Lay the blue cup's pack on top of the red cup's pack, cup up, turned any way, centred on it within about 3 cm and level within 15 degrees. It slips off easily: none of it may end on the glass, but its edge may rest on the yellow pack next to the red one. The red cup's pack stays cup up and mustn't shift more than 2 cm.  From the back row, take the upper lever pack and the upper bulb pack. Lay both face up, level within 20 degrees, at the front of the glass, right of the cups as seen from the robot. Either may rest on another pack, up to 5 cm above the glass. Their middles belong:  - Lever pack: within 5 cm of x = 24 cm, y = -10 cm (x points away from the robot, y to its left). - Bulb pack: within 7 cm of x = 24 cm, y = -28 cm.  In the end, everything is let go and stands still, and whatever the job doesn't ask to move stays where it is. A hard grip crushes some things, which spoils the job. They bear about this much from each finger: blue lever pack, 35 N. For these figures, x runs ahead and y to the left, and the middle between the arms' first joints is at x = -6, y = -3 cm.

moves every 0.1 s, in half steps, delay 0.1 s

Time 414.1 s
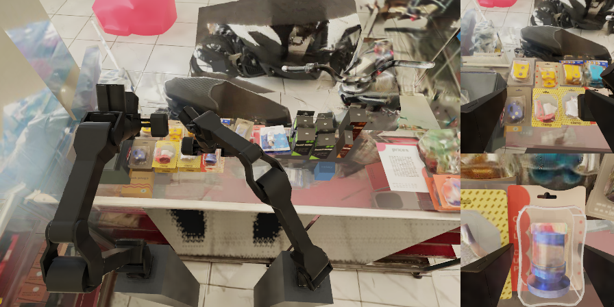C557 R485700381505596527600496495069 L438647375502567574600499498086

R502426475
R508454494502502499496
R516484511502504499495
R522502521502506499500
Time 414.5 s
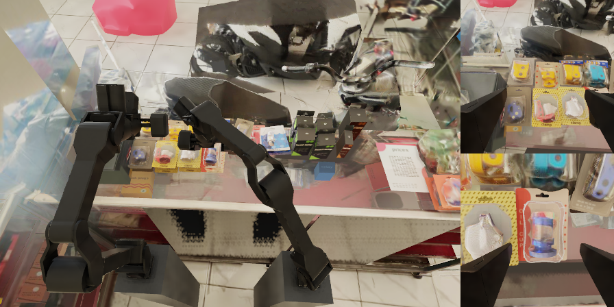C557 R486688378505596528600496494068 L438647375502567574600499498086

R525500522502506499500
R521498519502506499500
R519496518
R519500520500504500495
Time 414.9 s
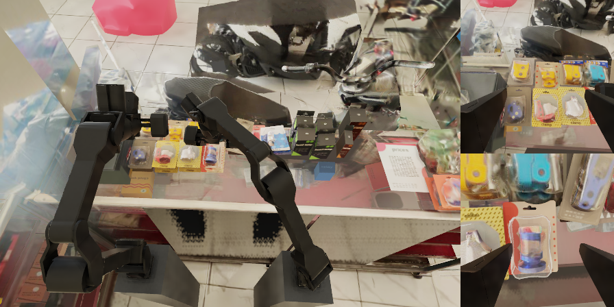C557 R490688383507596529599496490070 L438647375502567574600499498086

R521502519502504499495
R519504520502506499500
R521506519502506499500
R520504522503506501500
